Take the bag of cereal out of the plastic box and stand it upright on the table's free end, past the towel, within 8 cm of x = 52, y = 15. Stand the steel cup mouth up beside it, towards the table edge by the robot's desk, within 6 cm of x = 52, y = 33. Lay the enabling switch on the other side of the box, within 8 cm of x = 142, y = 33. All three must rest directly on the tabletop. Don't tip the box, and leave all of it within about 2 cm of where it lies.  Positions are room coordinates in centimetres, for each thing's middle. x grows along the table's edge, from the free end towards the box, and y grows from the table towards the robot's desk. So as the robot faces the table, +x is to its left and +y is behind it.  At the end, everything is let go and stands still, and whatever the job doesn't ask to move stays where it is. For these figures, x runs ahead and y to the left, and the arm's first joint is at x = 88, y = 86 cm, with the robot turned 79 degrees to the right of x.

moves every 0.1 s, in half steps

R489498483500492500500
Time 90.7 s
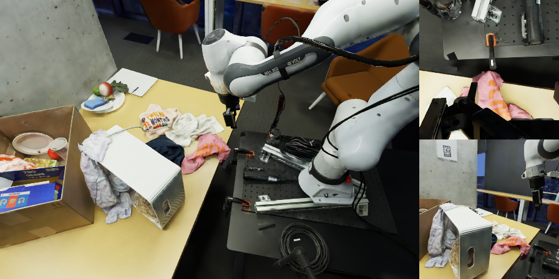C553 R534664395528596501479507403089e621554359

R476496464498482499500
R448488423497462501500
R424482389496446501500
R405478366494434500500
R394476353492430499500
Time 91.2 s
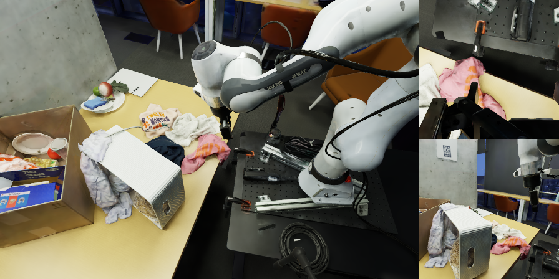C553 R525662379525596508507507400089e619554357

R390476352491428497500
R391476355491428497500
R391476355491428495500
R391474355492428493500
R387476362494426492500
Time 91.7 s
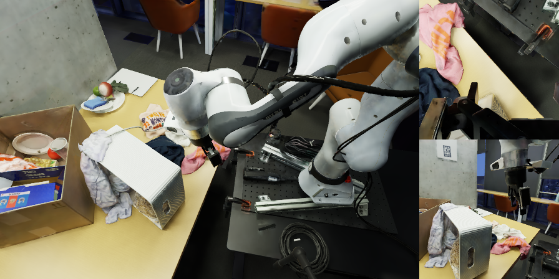C553 R507658350518597515551504414089e607555355

R380480370499426489500
R365486388510426489500
R353494399517426489500
R336502410525424488500
R326508417530424487500
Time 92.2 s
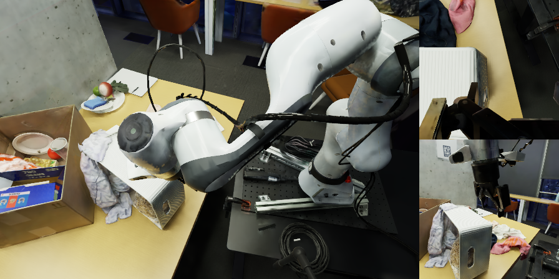C553 R485656328511595530585507448089e586563349

R315512422534426488500
R311514422536428489500
R316518426537432490500
R320522427537434490500
R349544441536450493500
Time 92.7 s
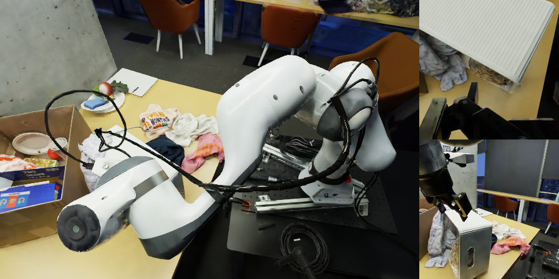C553 R455661314495585553599509495089e562583336

R375562457533466497500
R412590480531486502500
R440606496530500506500
R460610505526508509500
R470606507525514513500
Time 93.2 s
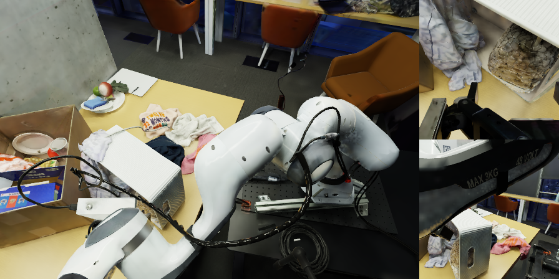C553 R444681311490574566599509506089e552606325

R475576504521514513500
R478548501517512512500
R481516500511508510500
R484494499507506509500
R487482502504504506500
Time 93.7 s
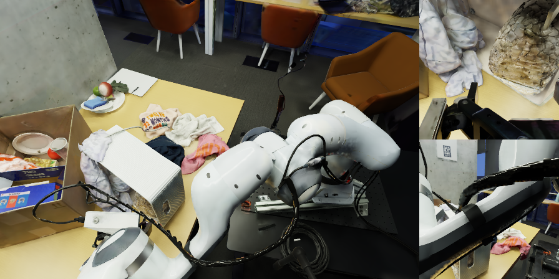C553 R442692311490569571599512502089e550619320

R489478502504504506500
R490482503504504506500
R492486504505502504500
R493490502
R496496501
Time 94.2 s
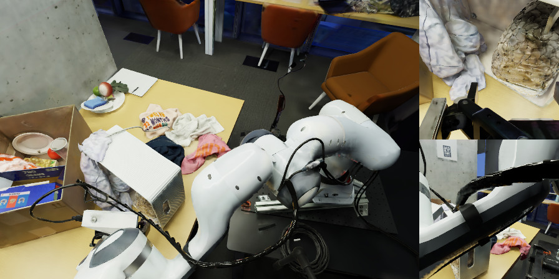C553 R441690311490568573599514501089e549621319

hold
hold
hold
hold
hold
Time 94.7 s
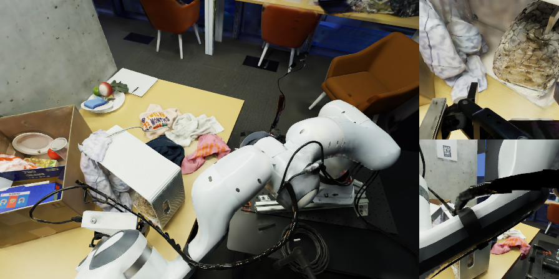C553 R440690311489567573599514501089e549623319

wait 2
R499500510498502499500
R498502518
R494506542500508500500
R489510562501512498500e488510521
R488514572501514498500
R487520569498514499500e485524525
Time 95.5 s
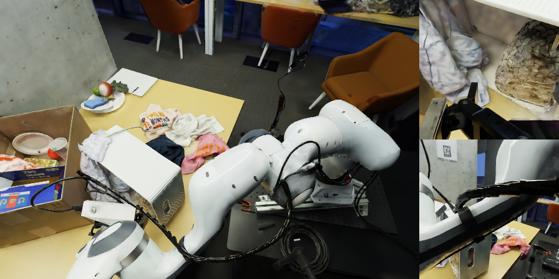C553 R439690320492565576599515497089e548624321

R492522548496512499500
R496520530494508498500
R500514513494506498500
R502510501494504498500
R503508497494502498500
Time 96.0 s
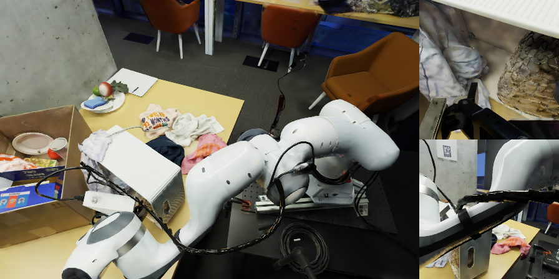C553 R437691326495565576599515493089e547626323

R504508495494502498500
R504508495494502498500
R504508495494502498500
R504508495494502498500
R503508497
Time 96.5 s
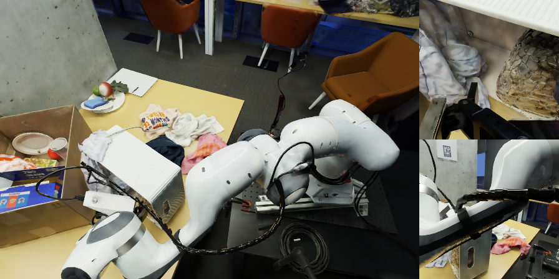C553 R438692325496566575599515492089e547626323

R501506498
R499504502
hold
hold
hold
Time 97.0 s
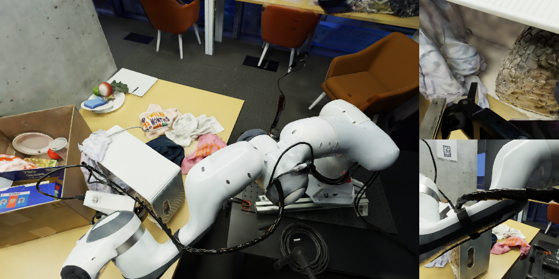C553 R438692326497567575599514492089e547627323

hold
hold
hold
hold
hold
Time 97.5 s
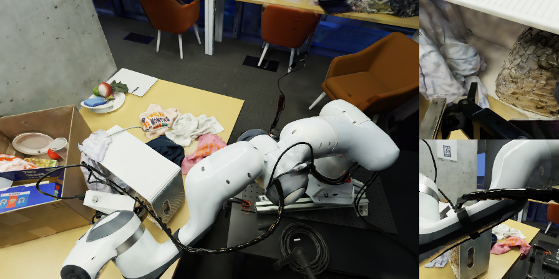C553 R438692326497567575599514492089e547627323

hold
hold
R504500506500504500500
R509500511500508500500
R518500527500516500500
R525502543500524500500
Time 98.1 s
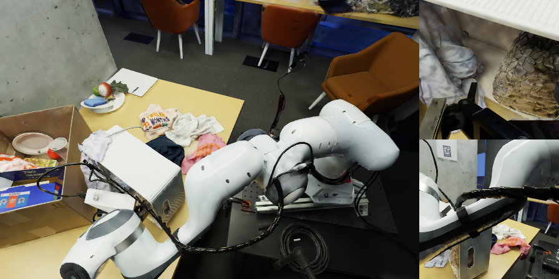C553 R439692327500566575598513489089e546627324

R528502548499530502500
R529504550499532504500
R525504543501530504500
R526504536501528504500
R518504521501520504500e496512507
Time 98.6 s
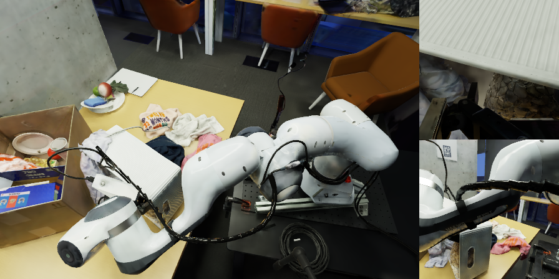C553 R444692336513567573596512473089e545629327

R516504516502518505500
R516502516502516505500
R513500513502514505500e498502506
R512500515502514505500
R514500515501514504500
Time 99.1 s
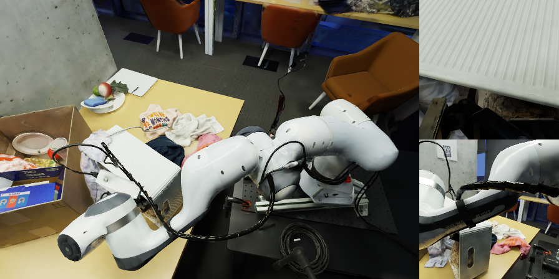C553 R446693339517566573594513467089e544630328

R513502513501514504500
R513502513499514504500e497498508
R515502512499514504500
R514502509499512504500
R513500506501512503500e499496504
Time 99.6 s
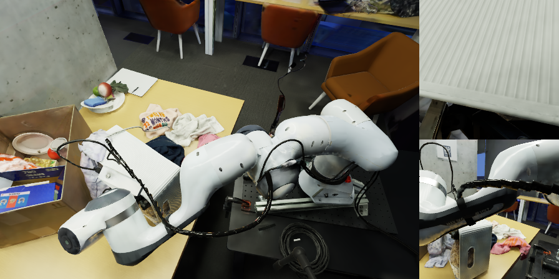C553 R447693341520567572592513462089e544630329

R511498504501510503500e499496502
R508498503503506503500e499496502
R506498500
R504498501
R504498508e499496502
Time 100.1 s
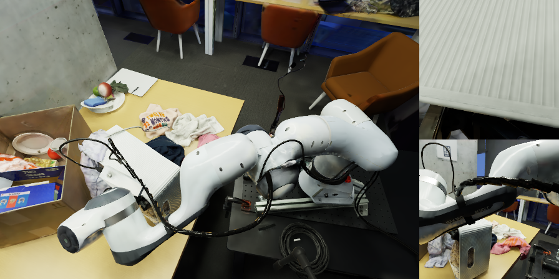C553 R448693341521567571591513460089e544630329

R501496509
R502498507e499496502
R501498503
Re501496498
hold
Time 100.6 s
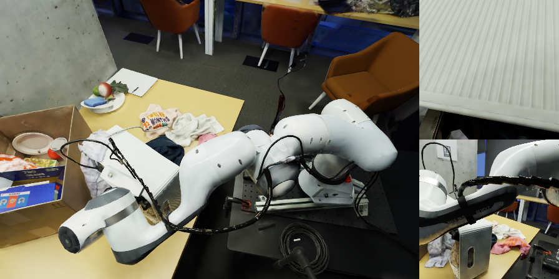C553 R448693341521567571590515459089e544629330

hold
hold
hold
hold
hold
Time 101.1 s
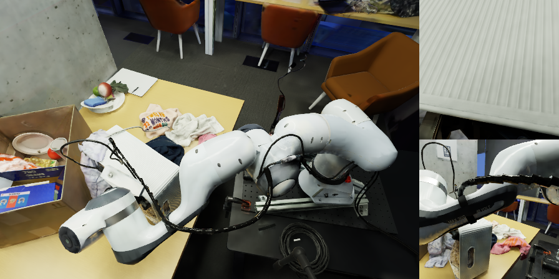C553 R449693342522566572590514460089e544629330

hold
hold
R498502495
R498502495
R498502495498500499460
R498502495498500499460
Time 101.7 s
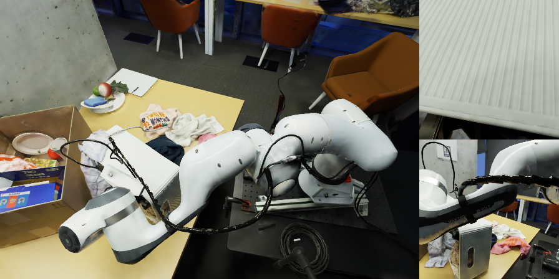C553 R449692341521566572590515459081e544628330

R497502497498500499460e501508498
R499506502498500499460e499510502
R498508506499498497460e499510504
R495512509499498497460
R497514514501500498460
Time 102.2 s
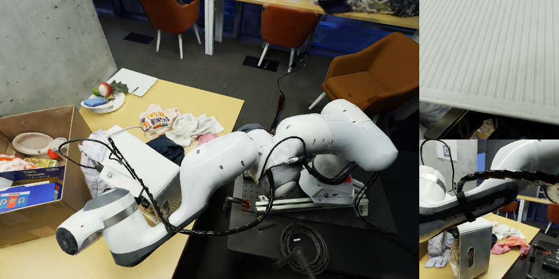C553 R449691340521567571590515459030e544628329

R499514515501500498466e496512507
R497516514501500498476
R497516514501500498486
R497514516502500501489
R495512515502500501489
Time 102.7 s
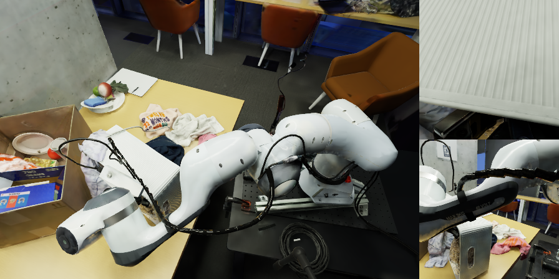C553 R449691340522567571590514459010e544628329

R495512515502500501490e497514503
R495512515
R495512515
R495512515e497514503
R495512515e497516503
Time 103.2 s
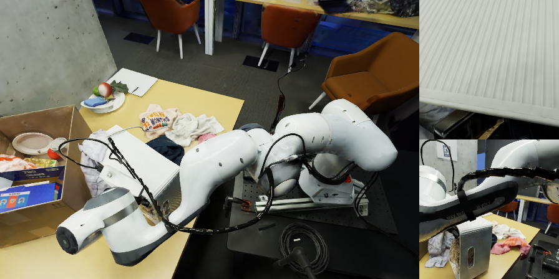C553 R449691340521567571590514460010e544628329

R495512515e497516501
R495512513e497516501
R497512514
R495512513
R497512514e497516501
